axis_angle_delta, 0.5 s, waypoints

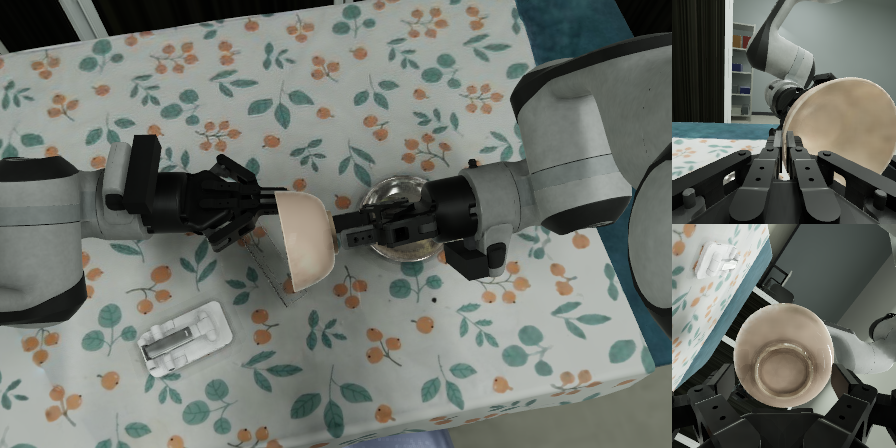R 417 -93 191, -4 100 0, -58 -2 82, 85. L 472 -23 187, -17 -99 2, -98 17 8, 4. Camera 132 -35 866, 40 -7 -91, -18 -98 0

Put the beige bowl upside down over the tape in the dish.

right position: 0.0 1.0 0.0; rotation: 0.19 -0.78 0.60 0.6; gripper: 8.1
left rotation: 0.10 0.98 -0.19 0.2; gripper: 0.0
